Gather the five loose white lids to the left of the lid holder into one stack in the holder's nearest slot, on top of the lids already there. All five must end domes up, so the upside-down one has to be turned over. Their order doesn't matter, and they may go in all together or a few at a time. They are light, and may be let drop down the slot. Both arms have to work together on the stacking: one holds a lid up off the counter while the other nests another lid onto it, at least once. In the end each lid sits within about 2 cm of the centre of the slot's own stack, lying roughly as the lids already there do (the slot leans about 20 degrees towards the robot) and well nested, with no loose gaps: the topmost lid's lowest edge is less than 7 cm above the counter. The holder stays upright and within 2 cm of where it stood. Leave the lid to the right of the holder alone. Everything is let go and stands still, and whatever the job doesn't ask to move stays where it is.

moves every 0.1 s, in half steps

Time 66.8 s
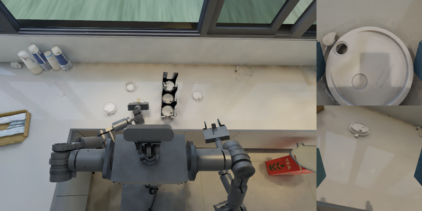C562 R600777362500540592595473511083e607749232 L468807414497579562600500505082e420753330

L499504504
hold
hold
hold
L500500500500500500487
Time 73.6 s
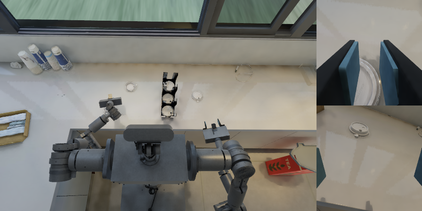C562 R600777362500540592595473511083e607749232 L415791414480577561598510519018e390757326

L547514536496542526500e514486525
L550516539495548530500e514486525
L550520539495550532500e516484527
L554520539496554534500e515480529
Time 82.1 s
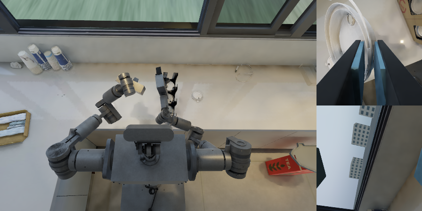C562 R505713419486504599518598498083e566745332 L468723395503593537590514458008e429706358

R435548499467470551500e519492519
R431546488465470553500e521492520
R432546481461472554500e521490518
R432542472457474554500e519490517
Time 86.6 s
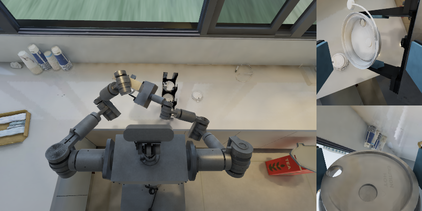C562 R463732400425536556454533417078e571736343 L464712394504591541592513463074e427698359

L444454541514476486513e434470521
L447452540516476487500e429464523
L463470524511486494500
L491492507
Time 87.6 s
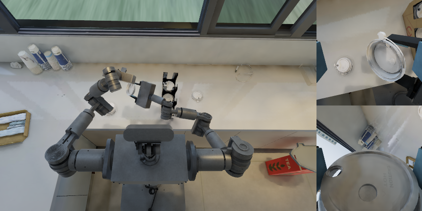C562 R463732400425536555480567429078e575729349 L455705401505587549597508477081e417694362

R503500505579464440490
R504500503581462441490
R504498503581462443490e516456523
R503498505579462442490e510462516
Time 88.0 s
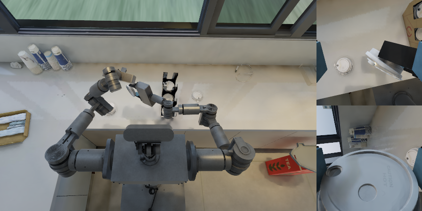C562 R463732400425536555532593483078e580717355 L455705401505587549597508477081e417694362

R500500500577462442490
R502498502579462442490
R502500502579462442490e500504500
R500500500579462442490e498510498
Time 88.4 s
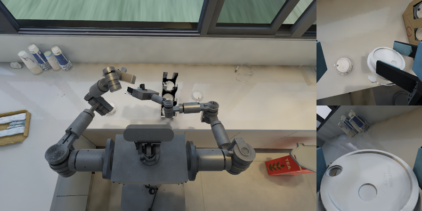C562 R463732400425536555564559549078e581713357 L455705401505587549597508477081e417694362

R498500498576462444490
R500500500576464444490
R502500502579464442490e498506498
R500500500544478469490
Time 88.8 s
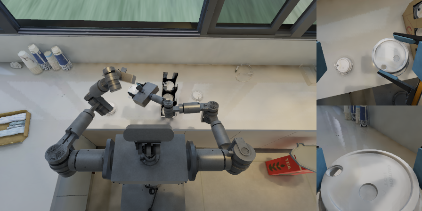C562 R464732401425537556559498581078e581713357 L455705401505587549597508477081e417694362

R500500500507496495490
hold
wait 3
L492518509495492495500e494510501
L474566532482472485500e474538500
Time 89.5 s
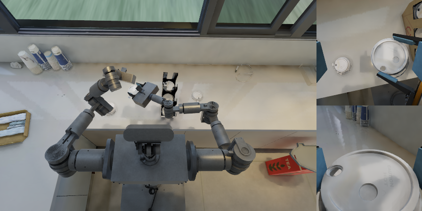C562 R464732401425537555557494582078e581714357 L456706401505588548597506478081e417694362

L446632558468444474500e450574498
L410692568459422469500e429602488
L373740558454406472500e417620472
L342768532455398478500e412622457
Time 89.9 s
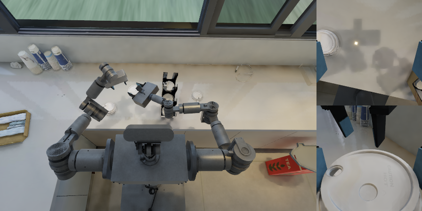C562 R464732401425537555557494582078e581714357 L434751416506597522589485543081e401717359

L325770493459402489500e414612445
L326744461466412498500e423594440
L353690447475432504500e440568447
L406614456485460506500e465540466
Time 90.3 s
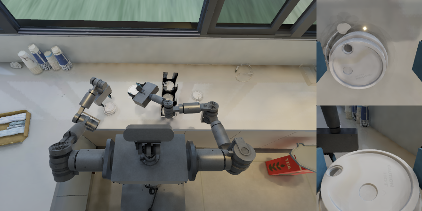C562 R464732401425537555557494582078e581714357 L403795410501600503552497585081e387734349

L463542478493486503500e488514486
L495506495
L500500500
hold
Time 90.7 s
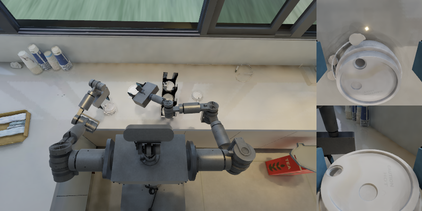C562 R464732401425537555557494582078e581714357 L398800408500600500547500589081e385736347

hold
L500512498
L500524498
L500528498
L502526498
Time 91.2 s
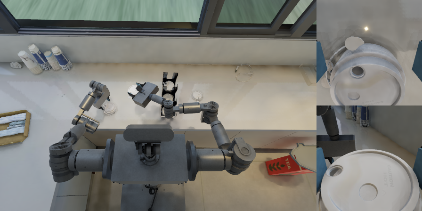C562 R464732401425537555557494582078e581714357 L398804408500600501546499589081e386737346

L502522498
L500522498
L500520498
L500516498
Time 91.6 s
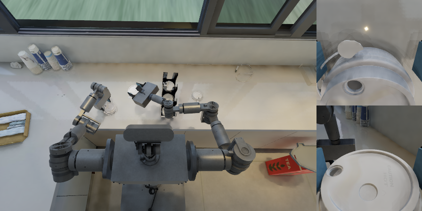C562 R464732401425537555557494582078e581714357 L399808408500600501546499589081e386738346

L502514498
L500514498
L500514498
L500508500
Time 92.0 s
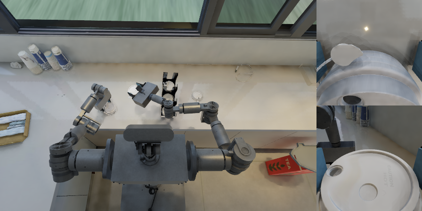C562 R464732401425537555557494582078e581714357 L399811408500600501546499589081e387739345

L504502499
L507500497
L507502495
L507502495
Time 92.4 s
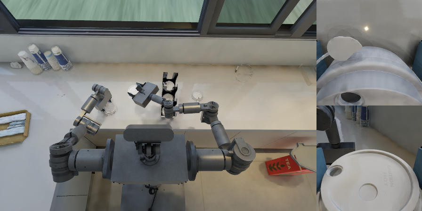C562 R464732401425537555557494582078e581714357 L400811407500600501546499589081e387739345

L507500497
L507500497
L505500497
L505502497
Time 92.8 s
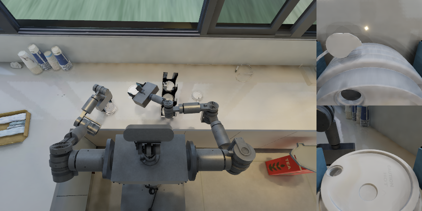C562 R464732401425537555557494582078e581714357 L401811407500600501546499589081e387740344

L504502499
L504500499
L504500499
L505500497
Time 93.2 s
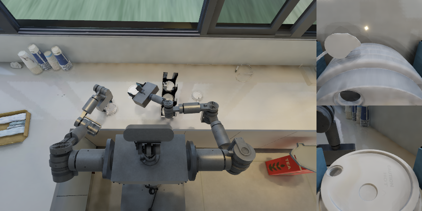C562 R464732401425537555557494582078e581714357 L402811406500600501546499589081e388740344

L505500497
L504500499
L502502498
L505502497
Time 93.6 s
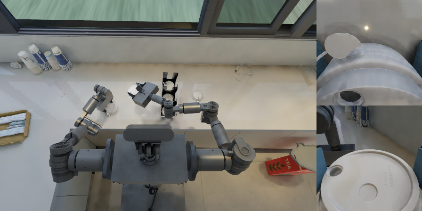C562 R464732401425537555557494582078e581714357 L403811406500600501546499589081e388741344

L505500497
hold
L500500500500500500487
L500500500500500500487
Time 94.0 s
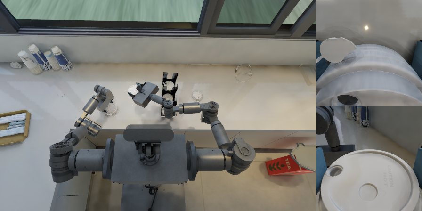C562 R464732401425537555557494582078e581714357 L404811405500600501546499589078e388741344

L500500500500500500491
L500500500500500500491
L500500500500500500491
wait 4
L525478510500500498490e512488514
L588416533500502490490e542454541
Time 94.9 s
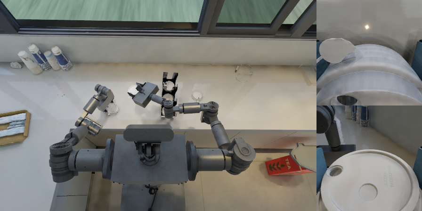C562 R464732401425537555557494582078e581714357 L408807406501600499546500589078e391738346

L656340550501506482490e574412569
L689284546503512482490e595378577
L681268522504516487490e599362563
L644298498505516493490e584376541
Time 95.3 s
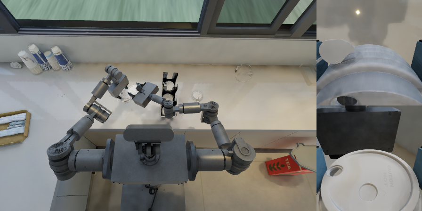C562 R464732401425537555557494582078e581714357 L444765412513599500553493584078e408716359

L587370488502512498490e556416519
L533448497e523464506
L506490501
hold
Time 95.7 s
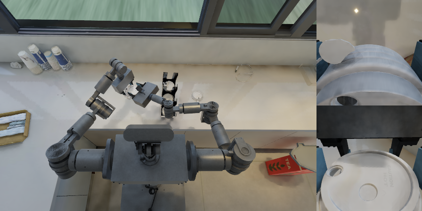C562 R464732401425537555557494582078e581714357 L452753411513599500557493582078e415707361

hold
hold
R495498503501500504490e499510496
R487498508505498509490e494532487
R479504515508496513490e490554476
